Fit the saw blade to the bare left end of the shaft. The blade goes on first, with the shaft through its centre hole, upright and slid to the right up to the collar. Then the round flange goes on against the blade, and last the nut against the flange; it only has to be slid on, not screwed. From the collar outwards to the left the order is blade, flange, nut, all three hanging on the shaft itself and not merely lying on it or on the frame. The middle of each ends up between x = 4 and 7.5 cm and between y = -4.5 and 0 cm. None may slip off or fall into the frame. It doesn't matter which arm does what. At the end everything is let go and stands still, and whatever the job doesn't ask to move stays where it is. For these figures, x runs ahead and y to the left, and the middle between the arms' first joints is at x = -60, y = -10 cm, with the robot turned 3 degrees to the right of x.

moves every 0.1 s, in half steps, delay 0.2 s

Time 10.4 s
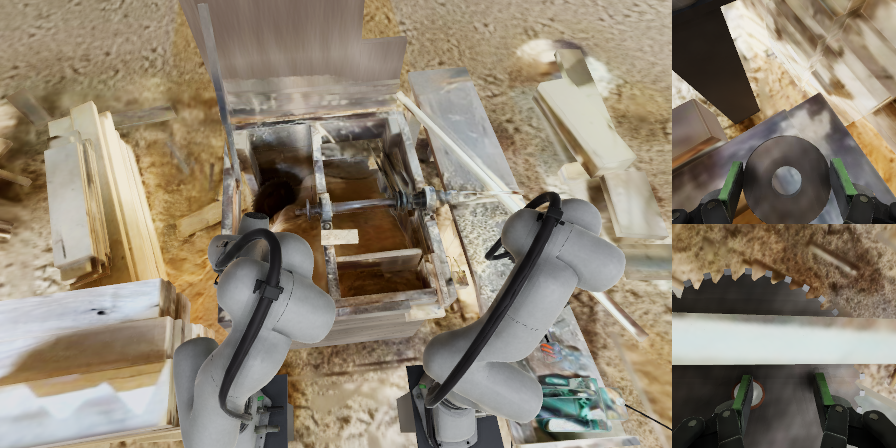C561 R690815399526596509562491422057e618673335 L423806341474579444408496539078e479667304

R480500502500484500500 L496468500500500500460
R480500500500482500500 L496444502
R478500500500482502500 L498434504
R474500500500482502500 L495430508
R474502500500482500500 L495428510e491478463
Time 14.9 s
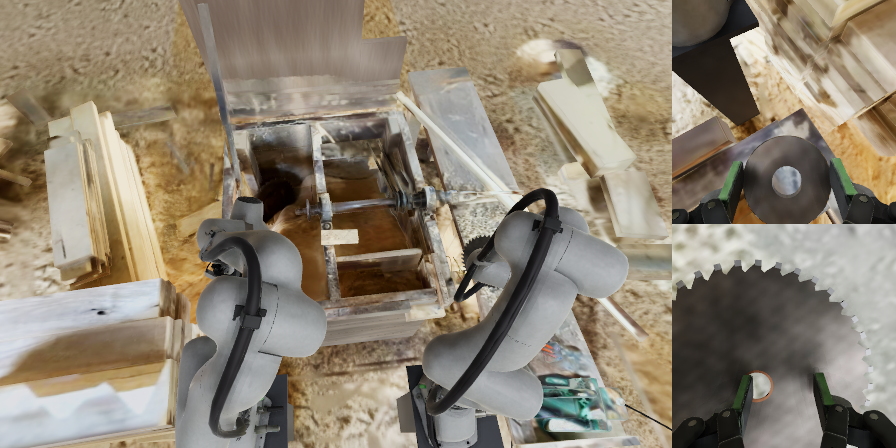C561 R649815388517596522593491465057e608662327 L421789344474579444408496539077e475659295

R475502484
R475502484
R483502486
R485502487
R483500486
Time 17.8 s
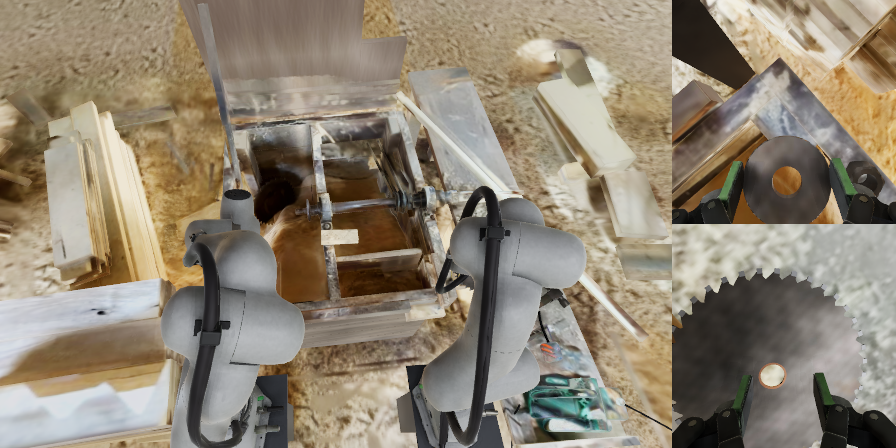C561 R636808386526596504586479453057e582658327 L424785361483594470417503556077e463651289

R482496526479524484500 L509492557524516480490
R480494526479524486500 L511492557524518480490
R473494532479524488500 L511492557524518478490
R473494532481524488500 L507492559524518476490
R473496530481524488500 L509494559522518476490
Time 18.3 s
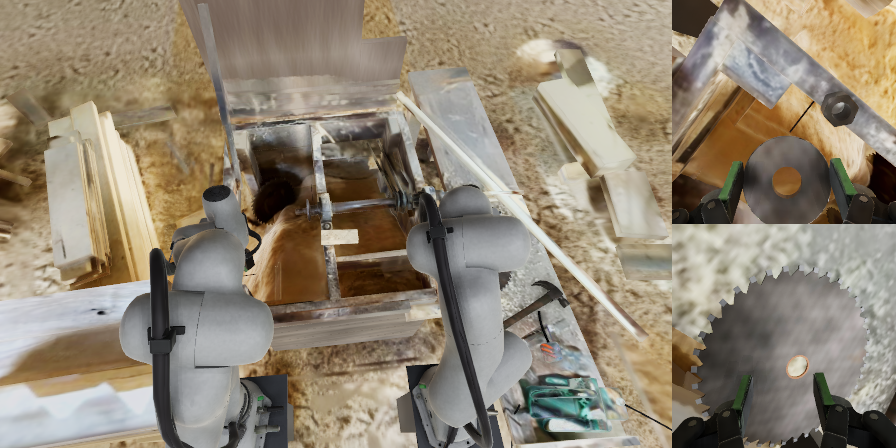C561 R628807392537590478569458442057e565666333 L426783375499600492429505570077e447647288

R471496529479524488500 L508494561520518476490
R469498531479524488500 L508496563520518478490
R469498533479524488500 L508498567520516474490
R471498529479524488500 L506502563518518476490
R469496531479524488500 L512496565516520477490
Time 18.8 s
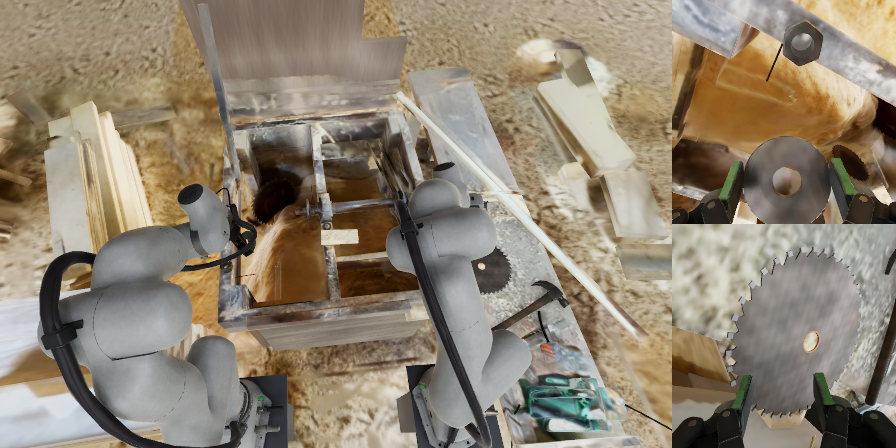C561 R620806398539579453549439438057e558678342 L429782390523597509442506582077e415649291

R482498522489514493500 L512498567516518475490
R495502514 L506502567515518473490
L506506567515520473490
L508502567513520473490
R499500506 L510502569513518473490e442576541
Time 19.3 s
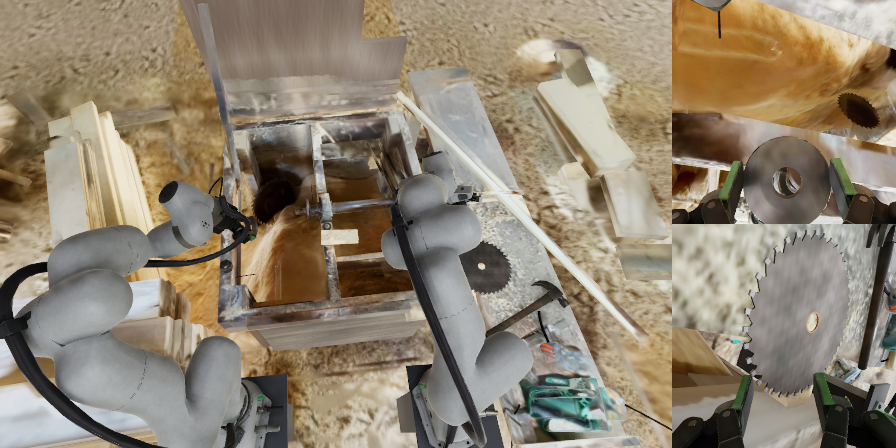C561 R617806401538571441538430440057e557689348 L432784406547587515460505591077e388664298

R500502504 L506504567513520473490e452578542
L508502563510518475490
L507498557508514479490
L502496546509512485490
L500494526507506493490
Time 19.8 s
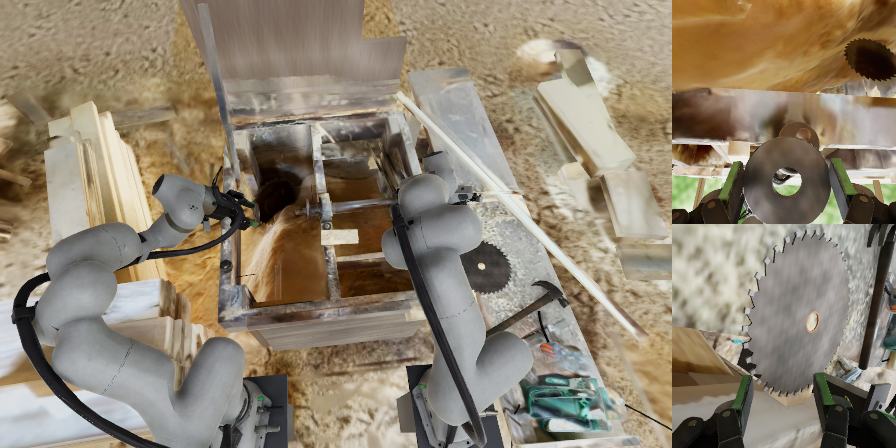C561 R617806401538572442539430440057e557688348 L435787421568572513477504597077e375683307

L500494522505504492490
L500494522505506492490
L500494526505506490490
L500494524505504492490
L500492520505504492490
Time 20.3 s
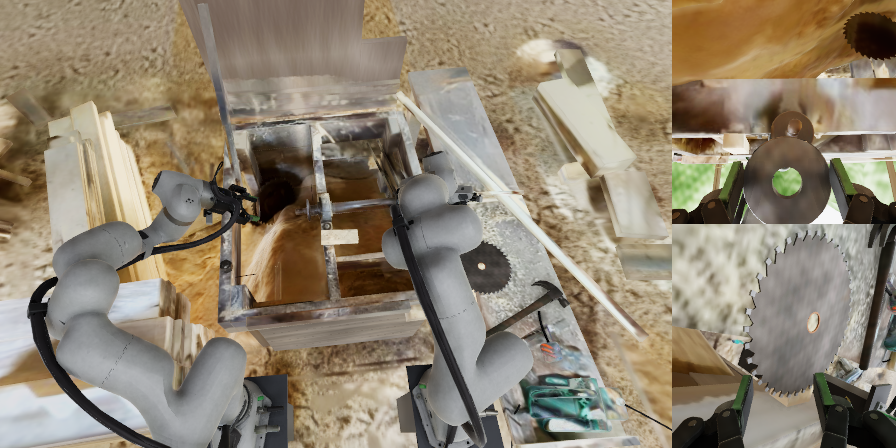C561 R617806401538572442539430440057e557688348 L435788426574566511483502599077e372692312

L498492520505504492490
L500492522503504492490
L500492518503502494490
L499490514
L497490508
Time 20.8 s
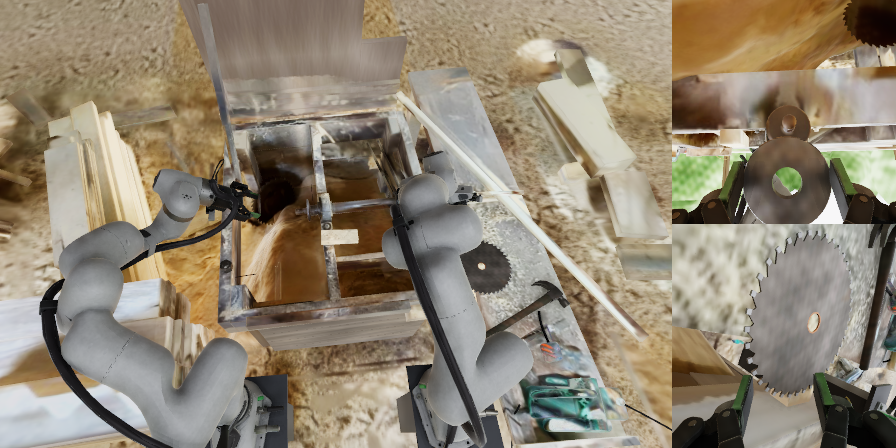C561 R617806402538572442539431440057e557688348 L436788430578562509487502599077e371698315

L495490506
L495490506
L495490506
L497488506
L497488506
L498492502
L498492502
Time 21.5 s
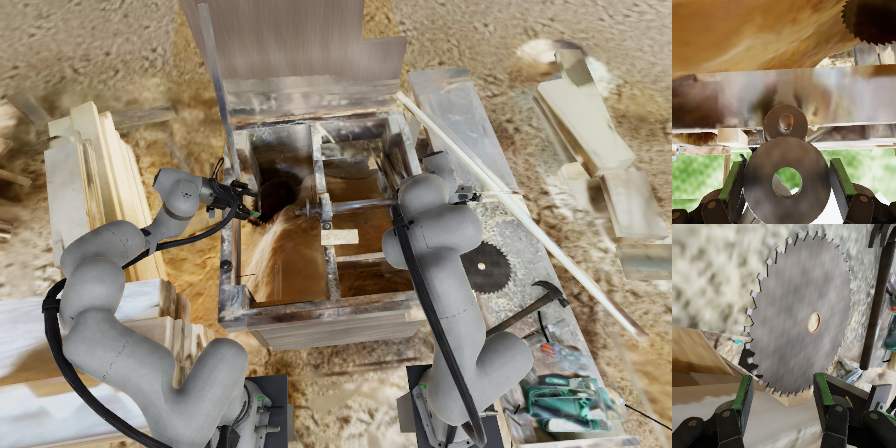C561 R617806402538572442539431439057e557688348 L436788430578562509487501599077e371699315

L498492502
L500492502
L500492502
L500496502
hold
hold
L498496502
L498496502
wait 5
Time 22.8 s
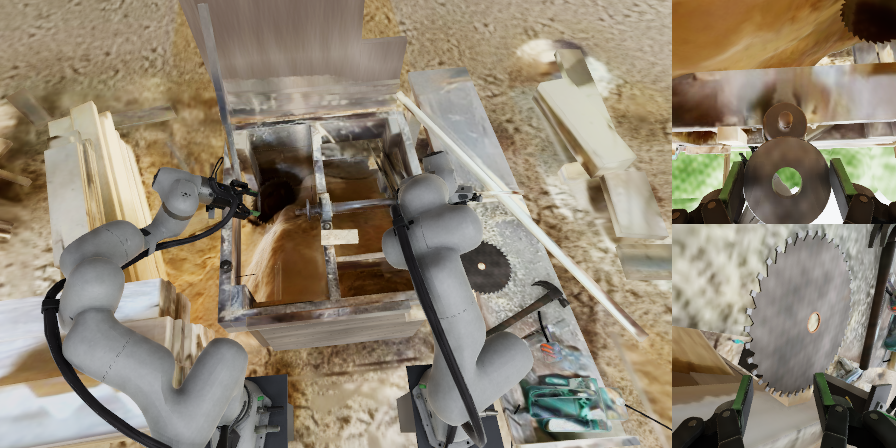C561 R617806402538572442539431440057e557689348 L436787431578561510487501599077e371699315

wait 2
R503516492
R507532487
R510542483
R509536487500498500500
R505524490
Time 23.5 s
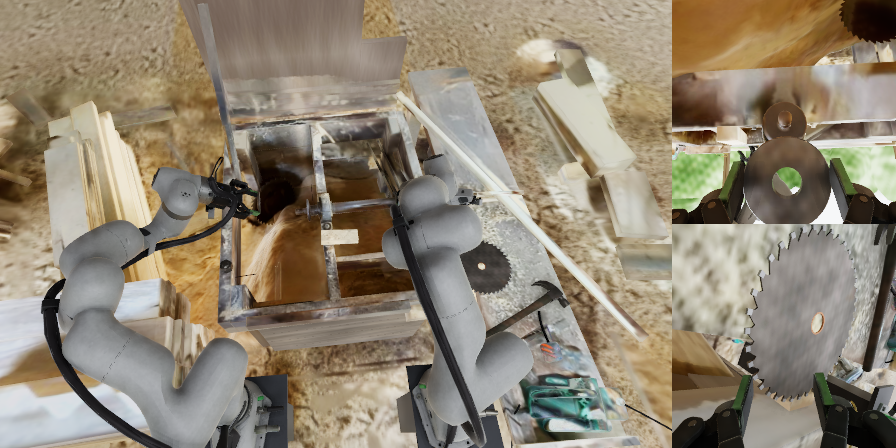C561 R618811399538572442539430440057e557689349 L435787431578561510487501599077e371699315

R507516491
R509516491
R507516493
R502510496
R504508496
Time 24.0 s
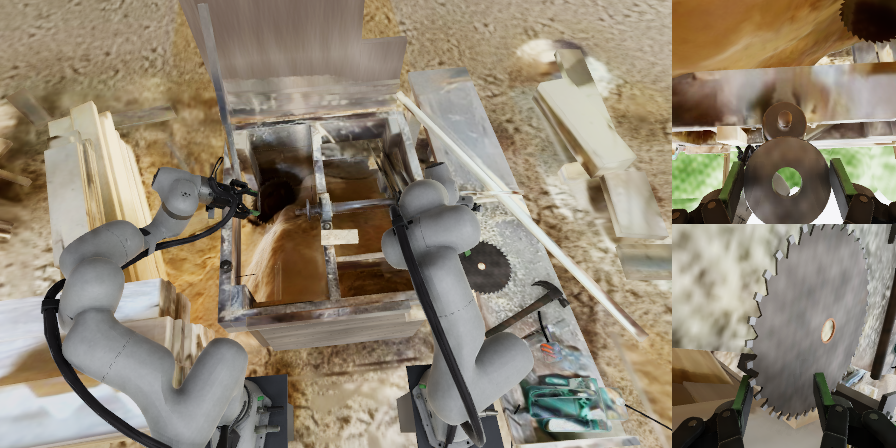C561 R619816396538572442540430440057e557691350 L435787431578561510487501599077e371699315

R507510495
R509514491
R507512493
R502506498
hold
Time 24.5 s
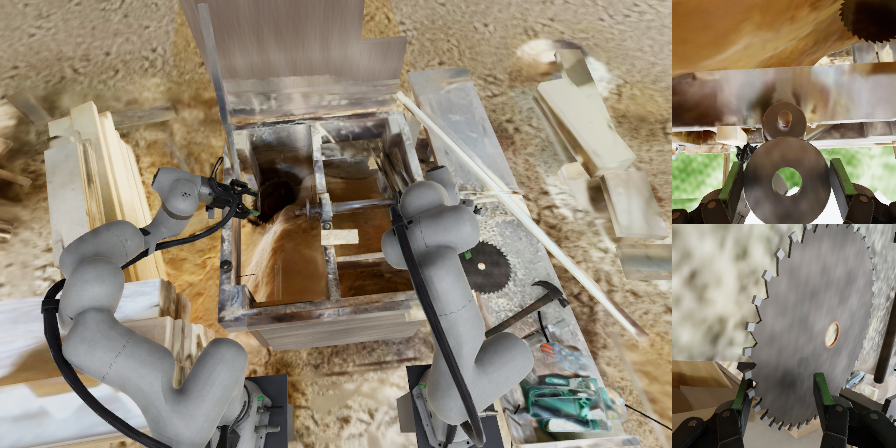C561 R620818395538572442540430440057e557692350 L435787431578561510487501599077e371699315

hold
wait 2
R502502500500498500460
R502502500500498500460
R502502498500500498460
R500500500500500498460
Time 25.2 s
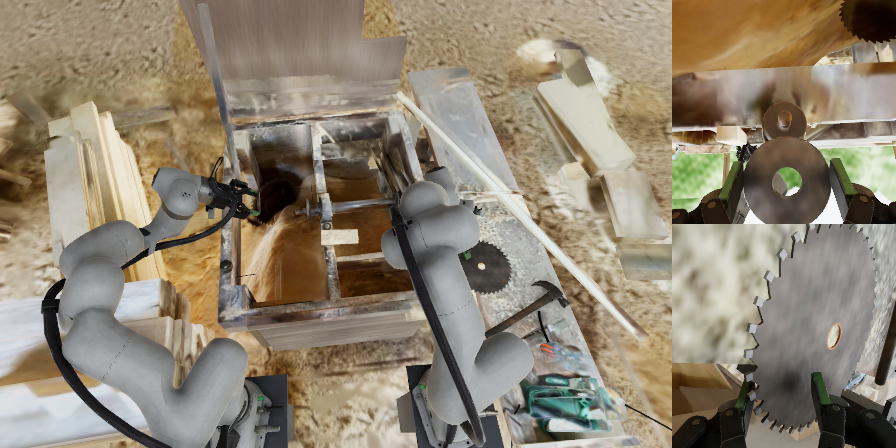C561 R620818395538572442540431440044e557692350 L435787431578561510487501599077e371699315

R502498500500500500465
R500500500502500500466
R500500500502500500466
hold
hold
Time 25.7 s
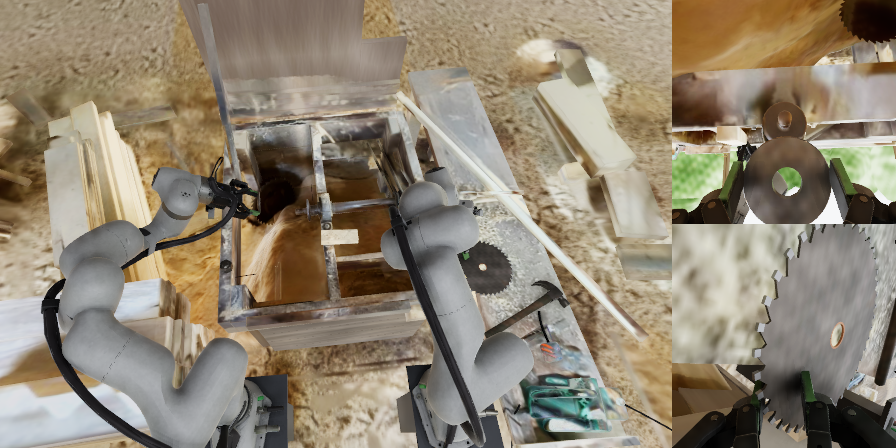C561 R620818395539572442540430440034e557692350 L435787431578561510487501599077e371699315

hold
hold
hold
hold
R502476500
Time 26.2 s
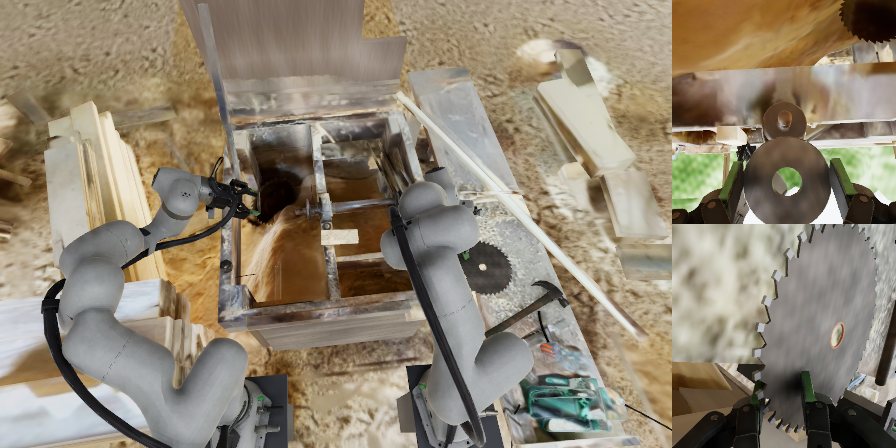C561 R620818395539572442540431440034e557690349 L435787431578561510487501599077e371699315

R502450498
R505428494496500500490
R505428488494500497470
R509438485492500495475
R512442481494498495479
R514438477494498495482
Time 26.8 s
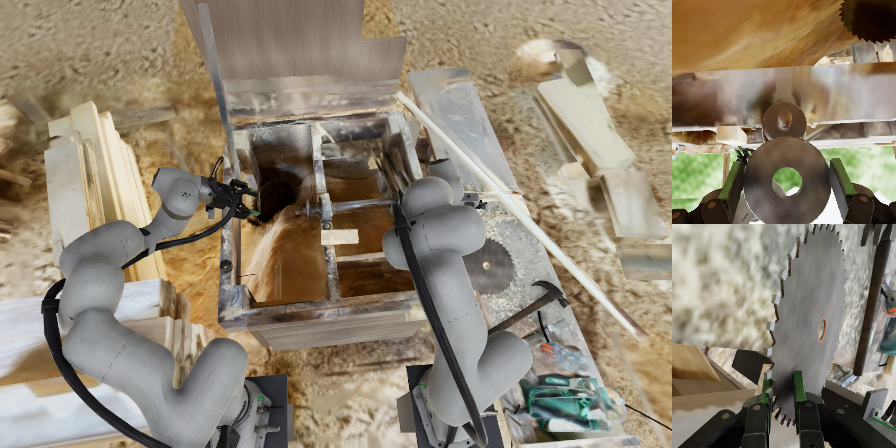C561 R621804394539571441539429441018e558683345 L435787431578561510487501599077e371699315

R518438476494500497484
R521440472496500500487
R518444474498498500490
R512436481509494509492
R503430492518490518494
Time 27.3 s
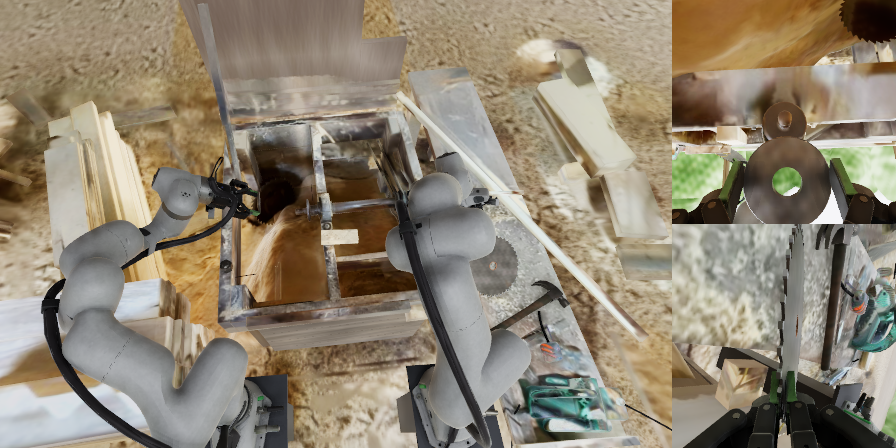C561 R625789387540569439538428443006e560672337 L435787431578561510487501599077e371699315

R498426500526490524495
R498432500524490522500
R500436498522490518500
R498434502522490520500e587440406
R500430498522490522496
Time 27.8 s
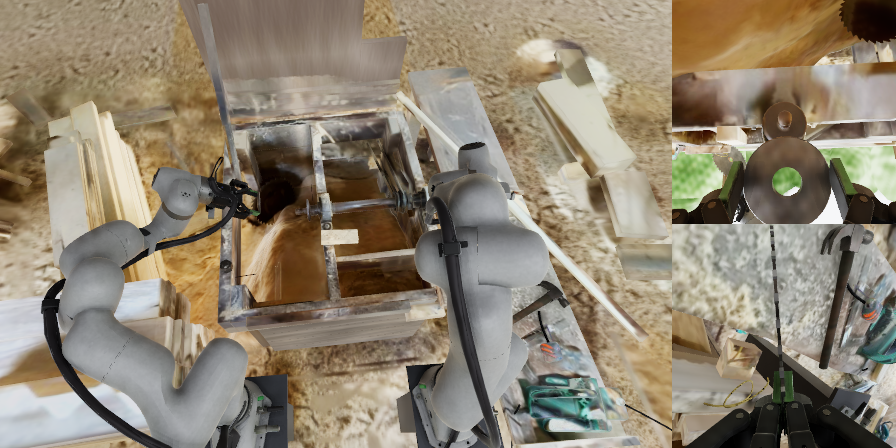C561 R625775388529586457554448434004e571655320 L435787431578561510487501599077e371699315

R504428500522490520496
R506458499511494509496
R502486498
R504500500497500494496
R501494506
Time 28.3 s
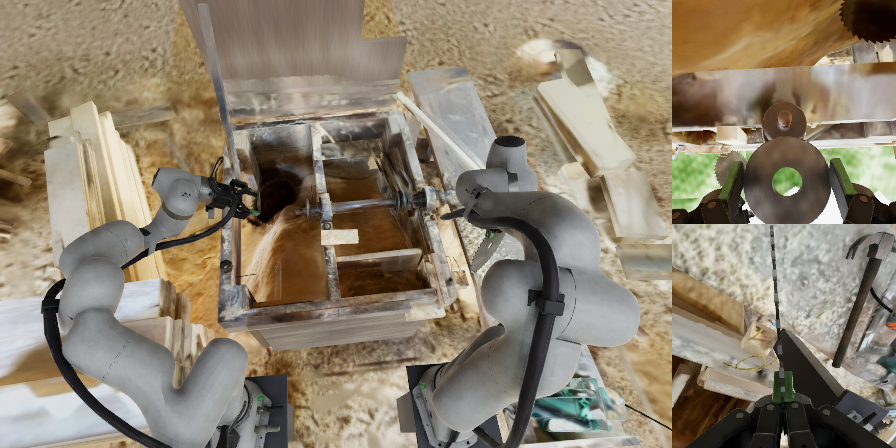C561 R624763387516595474566470431004e592645299 L435787431578561510487501599077e371699315

R506488501
R508490499
R506490499
R506490501
R506490501
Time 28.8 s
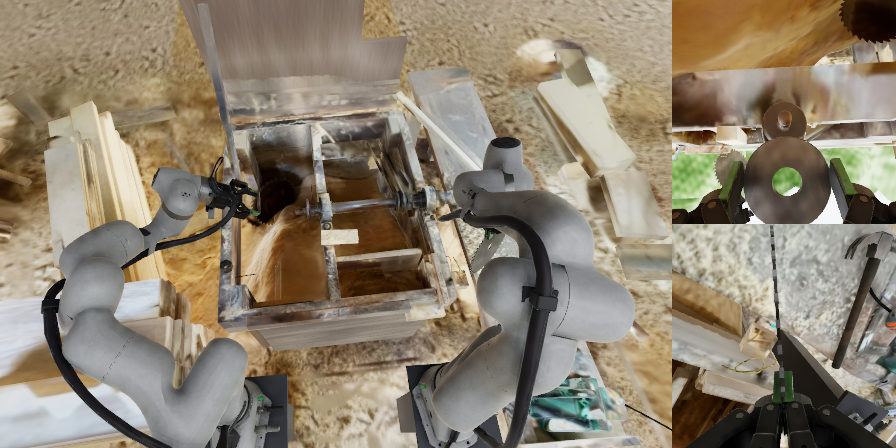C561 R623763388517595475565470430004e591645300 L435787431578561510487501599077e371699315

R506490501
R506490501
R506490501
R504492500
R502496500
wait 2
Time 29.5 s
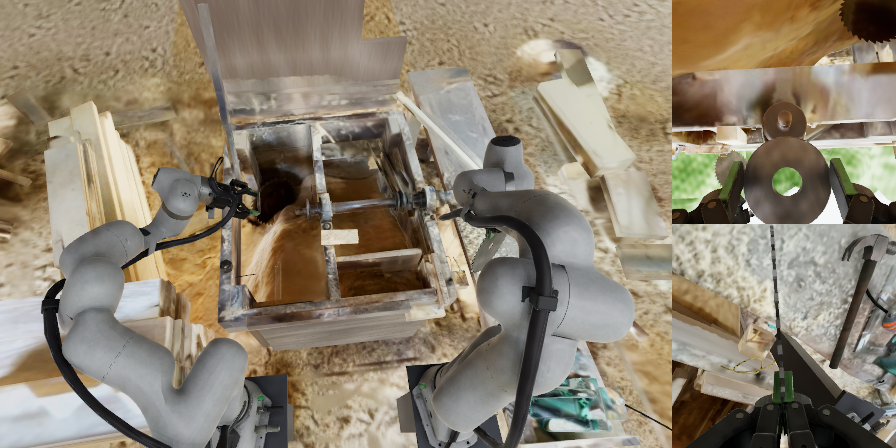C561 R624762388518595474565469431004e592645298 L435787431578561510487501599077e371699315

R477474510503488510496
R454448520508478521496
R440432525512476527496
R446438517510476527496
R434450520508474523496
R415450524508472523496
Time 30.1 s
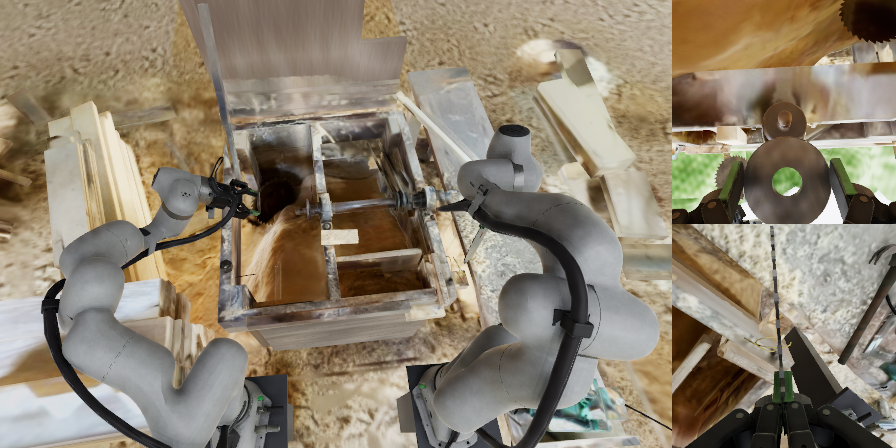C561 R614750392505598483580486442004e598645292 L435787431578561510487501599077e371699315

R416464520507478515496
R430478514503484508496
R435488512503486506496
R455490510501492506496
R457494510502494502496
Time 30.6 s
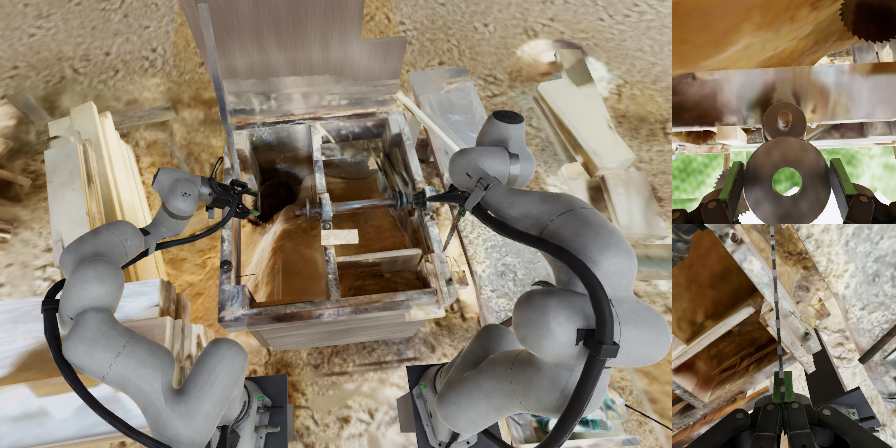C561 R594742397496599488591499459004e601645289 L435787431578561510487501599077e371699315

R447500507502492500496
R423498511504488500496
R449500509502494502496
R461500508502494502496e477498510
R449498509502492500496
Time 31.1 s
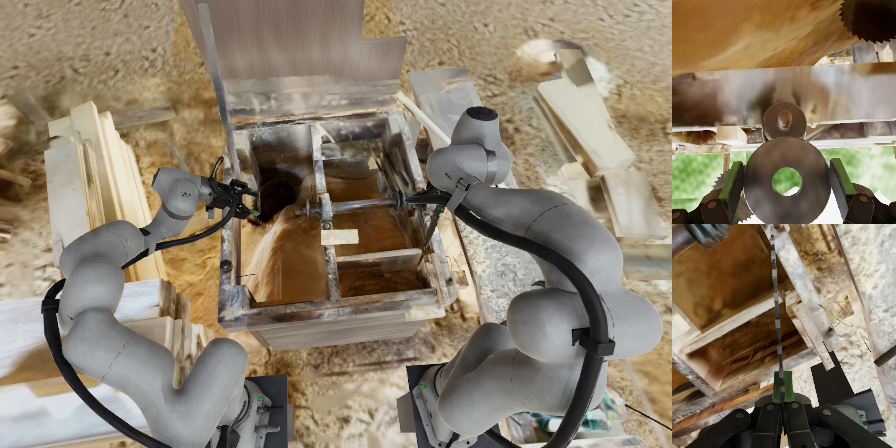C561 R580740399496599489594500466004e598644290 L435787431578561510487501599077e371699315

R421498513502490500496
R447502511502494500496
R461500510502494502496
R451498508502492502496
R423498509502490500496
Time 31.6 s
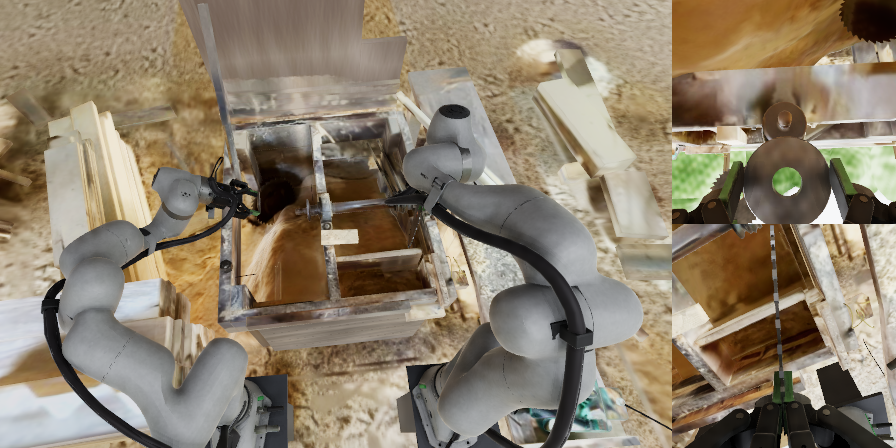C561 R568740401497599490596500473004e592644293 L435787431578561510487501599077e371699315

R447502511502494498496
R459500512502494500496
R451496510502492502496
R423496511502490502496
R447502509502494500496
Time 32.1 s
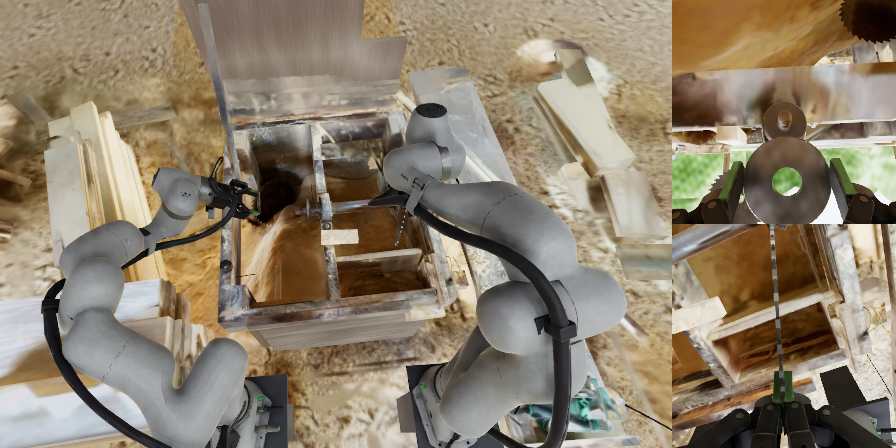C561 R553739402498600492598500481004e587644296 L435787431578561510487501599077e371699315

R457502510502494500496
R451498510502492502496
R425498511502490502496
R449502511500494500496
R459500512502494500496
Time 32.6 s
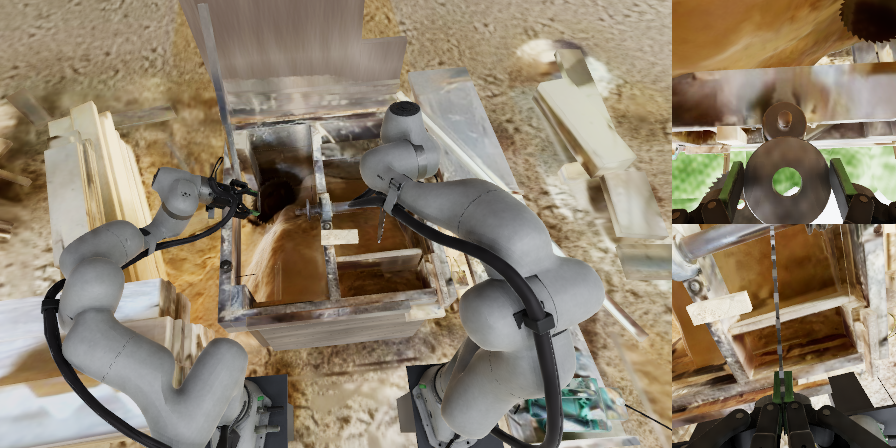C561 R536739404499600493599500489004e580645299 L435787431578561510487501599077e371699315

R451496510502492502496
R423498509502492502496
R449506509
R459502512502496500496
R451496512502494502496
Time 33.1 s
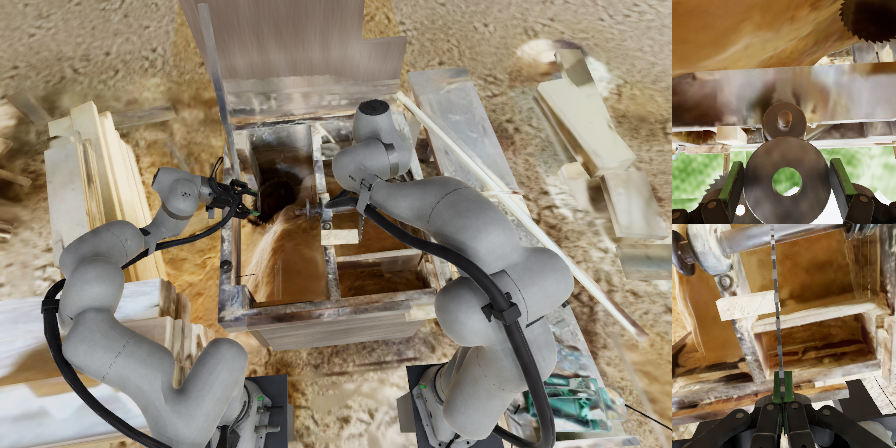C561 R522740406500600494600499495004e570647302 L435787431578561510487501599077e371699315

R424498513504492502496
R449506511
R459506512502498500496
R451498512502496502496
R424500513502494500496
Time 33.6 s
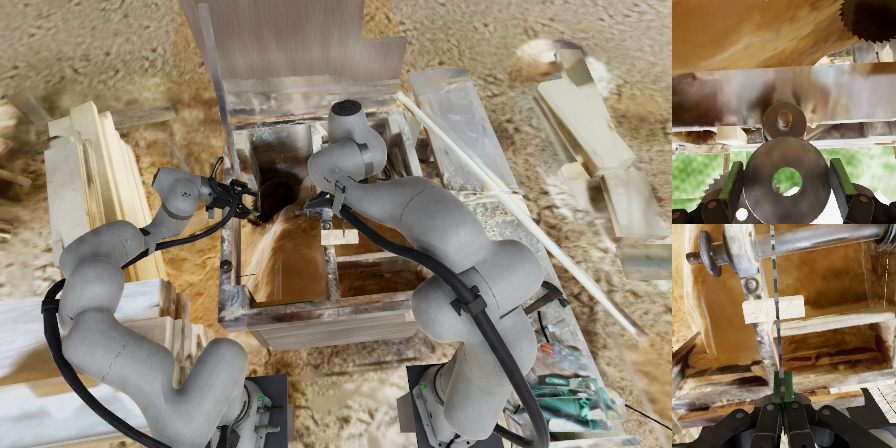C561 R510740408500600496600500500004e562650305 L435787431578561510487501599077e371699315

R449506511
R459504514502498500496
R451498514502496502496
R424500513504494502496
R449506511e476520520
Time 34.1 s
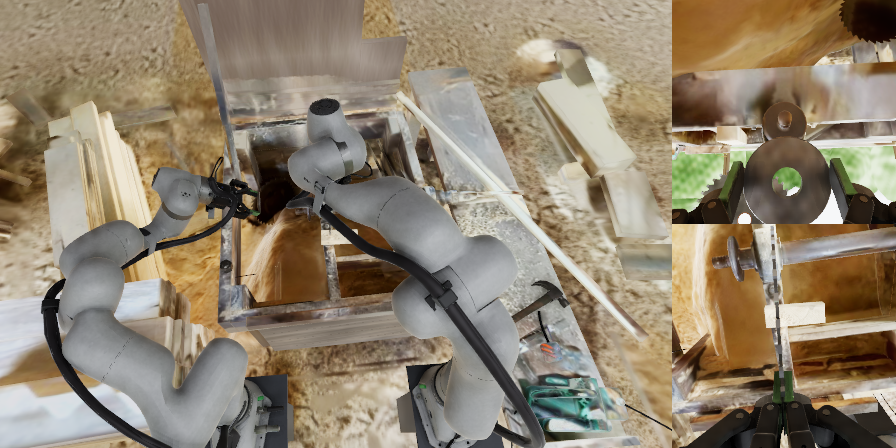C561 R495739410500600499600500504004e554654309 L435787431578561510487501599077e371699315

R459504514e482518520
R452498516502498502496
R426500515504496500496
R445508509
R459510514502498500496
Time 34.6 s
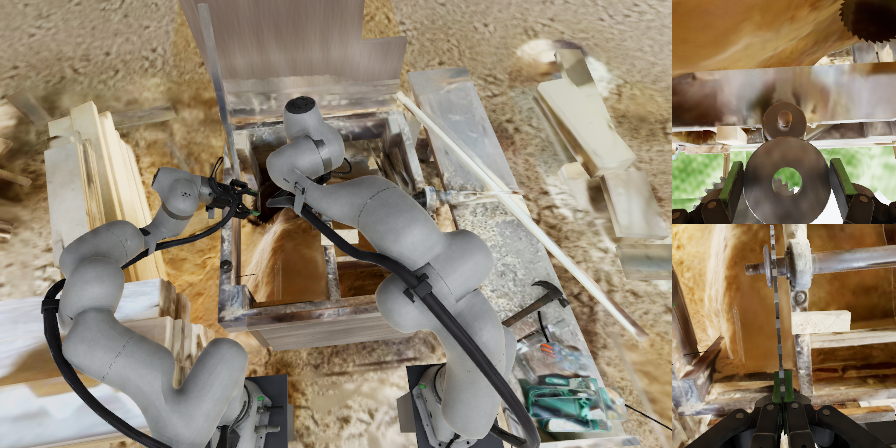C561 R479740413500600501600500507004e547660313 L435787431578561510487501599077e371699315

R454508518502496502496
R428514518
R451514512
R472528520502498502496
R478540522
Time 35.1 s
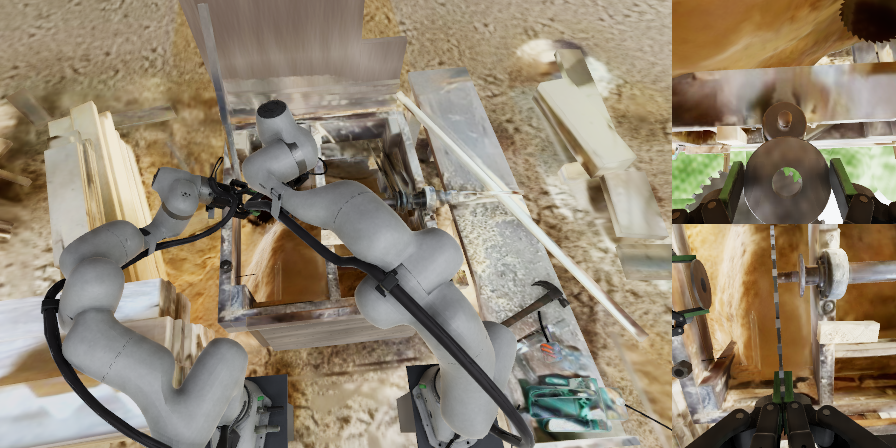C561 R465744415501600503600499510004e538669318 L435787431578561510487501599077e371699315

R464556523
R474568524
R492564525502498500496
R504558522
R498564520
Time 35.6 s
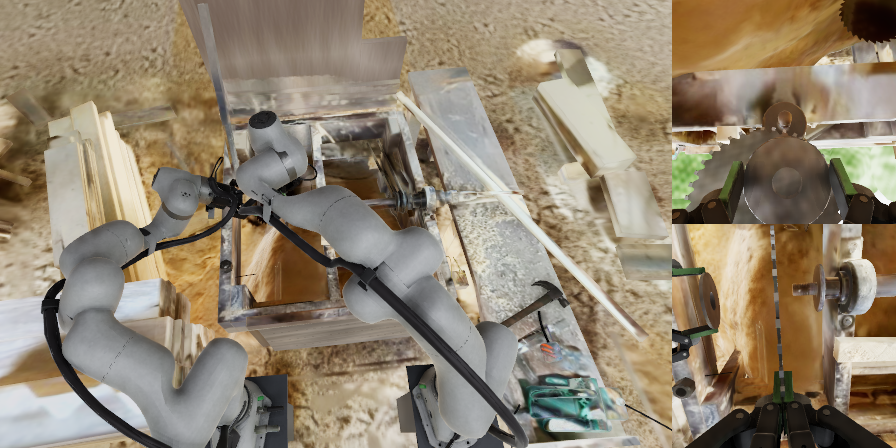C561 R461758420501600503599499511004e533678323 L435787431578561510487501599077e371699315

R496568520
R500566520
R502556520
R501546516
R499540514
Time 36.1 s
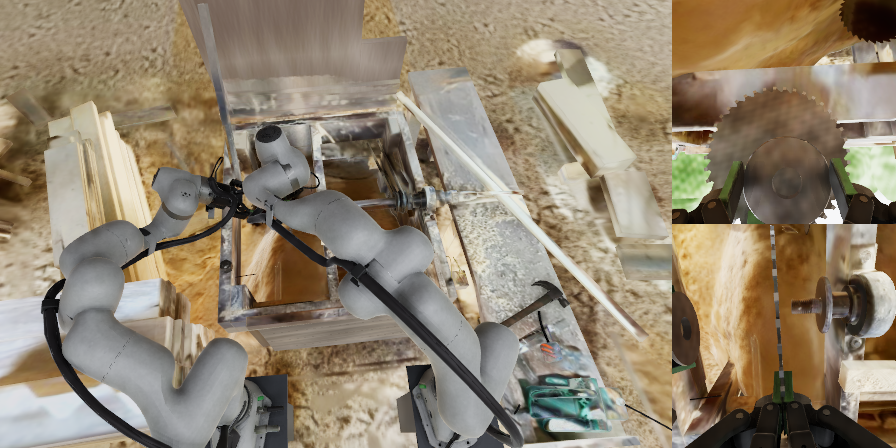C561 R462774424501600503599499511004e530685326 L435787431578561510487501599077e371699315

R499534512
R499524510e505510514
R501518506e507506511
R503516506
R502516504
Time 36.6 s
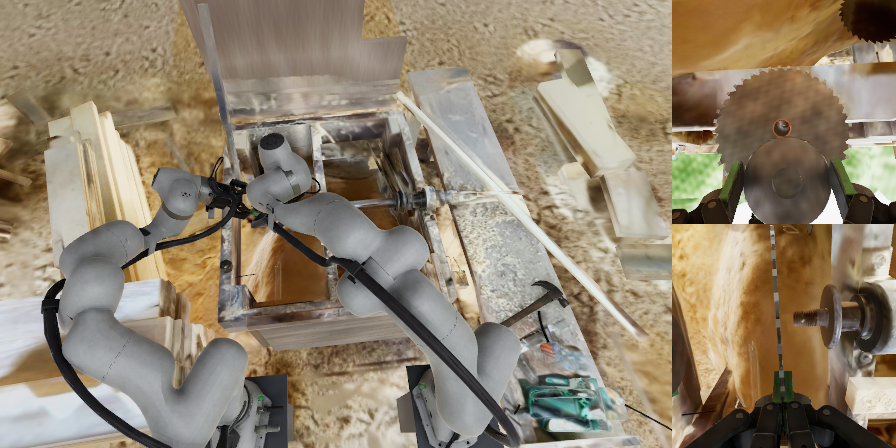C561 R461782426501600503599499512004e530689329 L435787431578561510487501599077e371699315

R500518504
R502518504
R502516504
R500510504
R500506504
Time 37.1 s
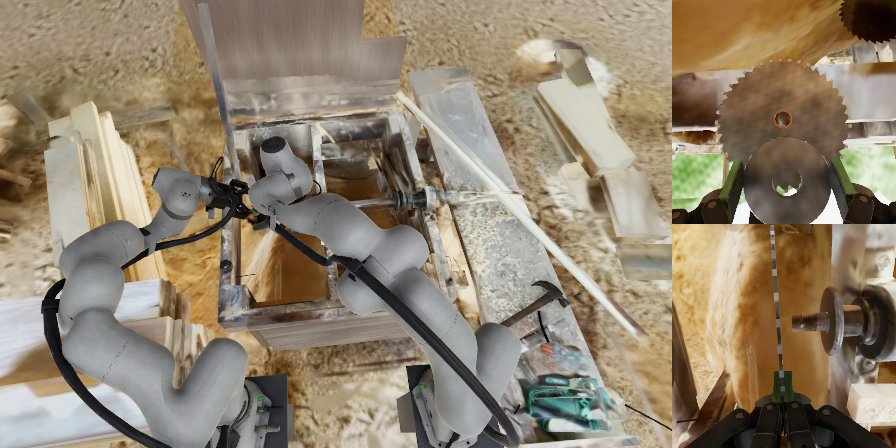C561 R462786426501600503599499511004e530690330 L435787431578561510487501599077e371699315

R502502504
R502502504
hold
hold
hold
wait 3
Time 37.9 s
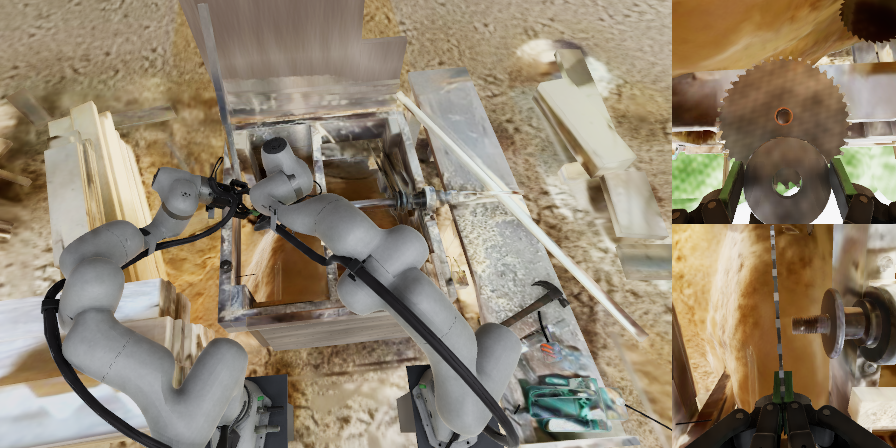C561 R462787427500600504599499512004e530690330 L435787431578561510487501599077e371699315

hold
R508498503
R518498504
R522498502
R518498500
R512498499
R512498501
